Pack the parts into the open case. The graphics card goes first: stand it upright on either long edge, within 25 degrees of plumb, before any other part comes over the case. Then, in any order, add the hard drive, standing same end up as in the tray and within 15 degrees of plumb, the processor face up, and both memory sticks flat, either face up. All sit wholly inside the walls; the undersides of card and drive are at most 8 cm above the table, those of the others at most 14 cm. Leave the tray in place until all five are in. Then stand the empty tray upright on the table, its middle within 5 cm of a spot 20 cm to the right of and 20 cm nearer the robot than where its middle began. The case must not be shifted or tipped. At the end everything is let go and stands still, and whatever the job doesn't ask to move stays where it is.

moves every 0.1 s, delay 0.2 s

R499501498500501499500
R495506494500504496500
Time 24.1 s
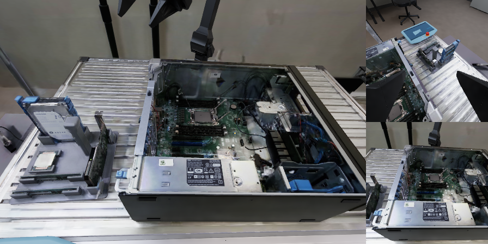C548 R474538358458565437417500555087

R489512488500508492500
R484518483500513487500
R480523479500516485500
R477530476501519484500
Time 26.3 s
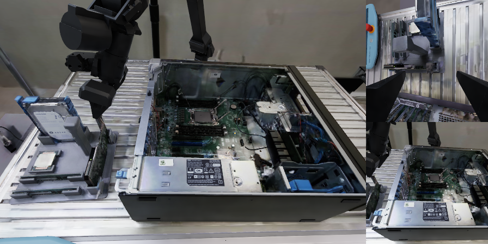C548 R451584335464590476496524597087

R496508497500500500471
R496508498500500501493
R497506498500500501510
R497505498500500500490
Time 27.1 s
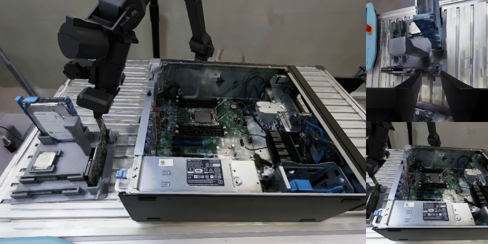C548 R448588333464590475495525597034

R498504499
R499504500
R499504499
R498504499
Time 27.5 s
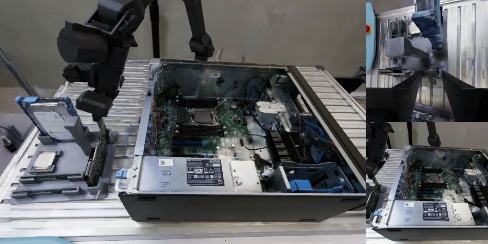C548 R448589333463590475495525597036

R498505499
R498504498
R499504498
R498504498
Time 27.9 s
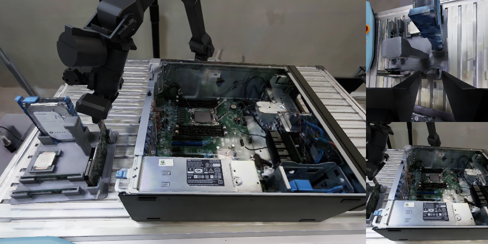C548 R447591333463590475495525597036

R499504499
R499502500500499500465
R500500500500499500465
R500500500500500500480
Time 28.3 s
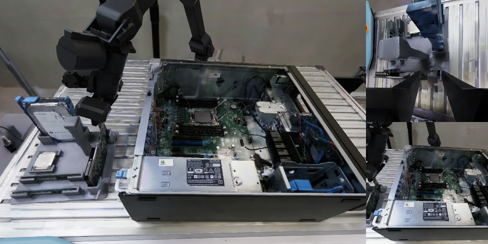C548 R446592332463590475495525597028

R500501500500500500493
R501500500500500500493
R500501501500500500493
hold
hold
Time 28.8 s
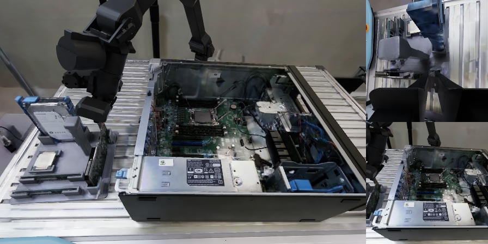C548 R446593332464589474494525597008

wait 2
R500490500
R500481500
R500475500
R500474500
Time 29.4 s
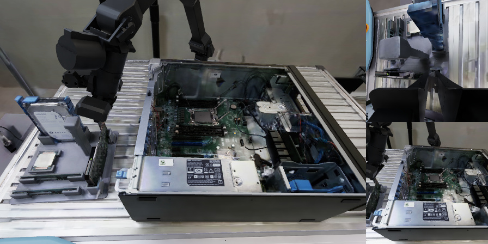C548 R446591332464590475494525597008

R503471503
R505467505
R511458510
R516452514
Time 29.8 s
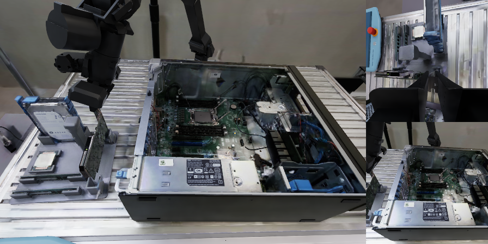C548 R447583332464590475494525597008

R522450516
R524449515
R533454512498499502493
R539459510496499504493
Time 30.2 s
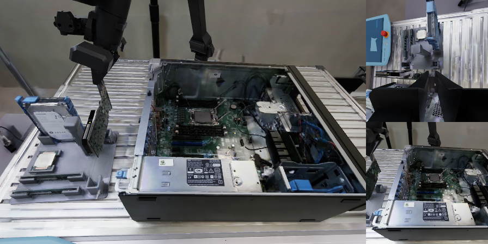C548 R454562338464590475494525597008

R544465507495499505493
R546467506495499505493
R546466506495499505493
R546467506496499505493
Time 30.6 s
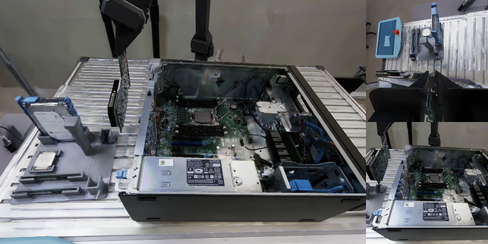C548 R470546341459586470491529595008

R545466506495500505493
R544466506495500505493
R527479503497499503493
R508492501
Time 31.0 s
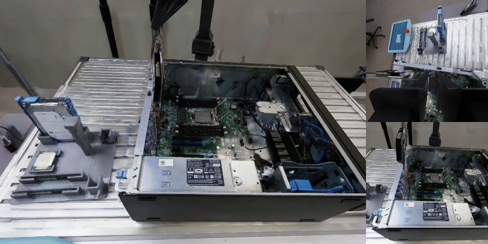C548 R489533342454581465487533593008

hold
hold
hold
hold
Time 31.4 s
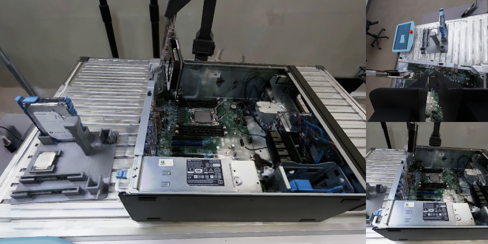C548 R493529343452580463486534593008

R500503499500501499493
R501512496501501498493
R501525493502502497493
R501538490503502496493
R502548491504503494493
R503554494505504494493
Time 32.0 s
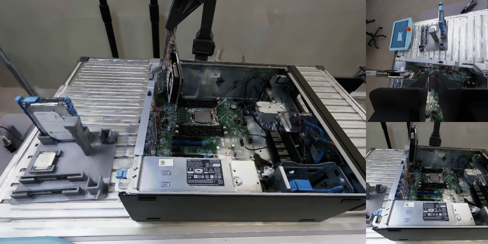C548 R493534341453581465488533594008

R503559499506504494493
R503559503505504494493
R505555507505504494493
R504547509504504495493
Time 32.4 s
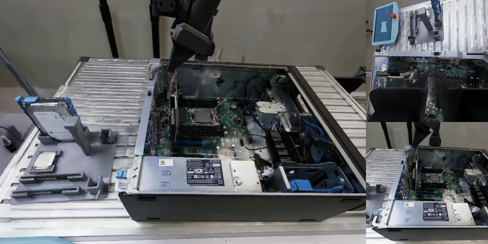C548 R494559340459588474496526596008

R503536509503503496493
R502521506501502498493
R501508502
hold
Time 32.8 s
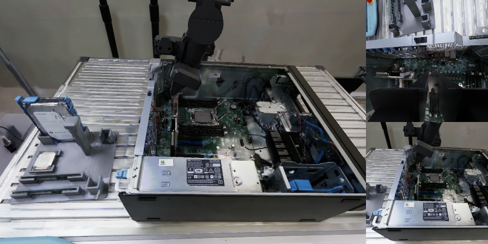C548 R496575343463591481502521598008

hold
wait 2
R497504498
R494507497
R493509497
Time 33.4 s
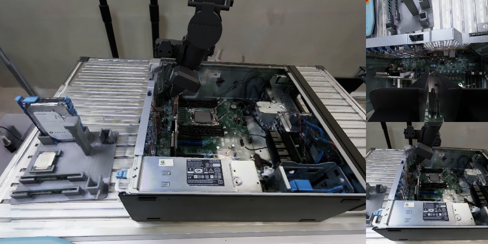C548 R496577344464591481503521598008

R496507498
R496507498
R495507497
R495507497
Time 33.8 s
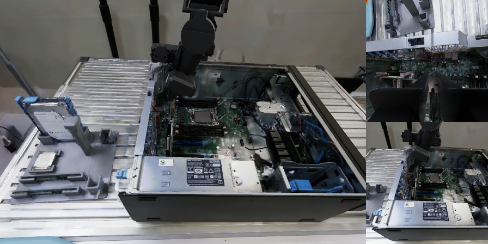C548 R494580342464591481503522598008

R496507498
R497505498
R497505498
R498505498
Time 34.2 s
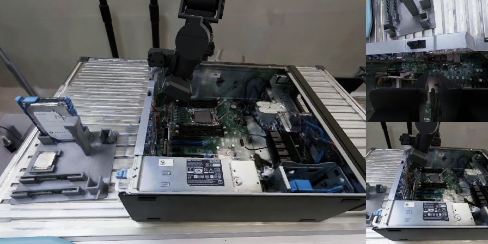C548 R492582342464591481503522598008

R498505498
R498505499
R497505500
R498505499
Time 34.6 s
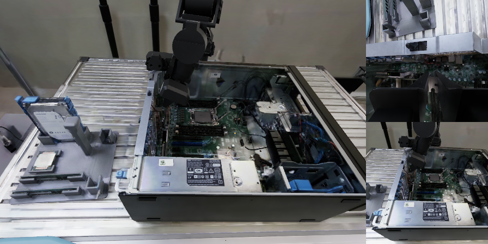C548 R491584341464591481503522598008

R498505499
R499503499
R500503500
R500504500
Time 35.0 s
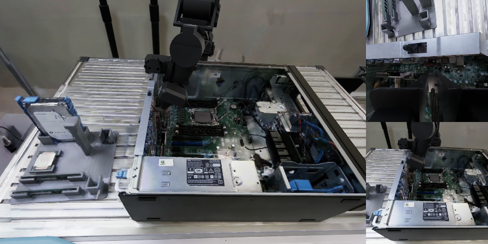C548 R490586340464591481503522598008

R500505500
R500505500
R500505500
R499504500
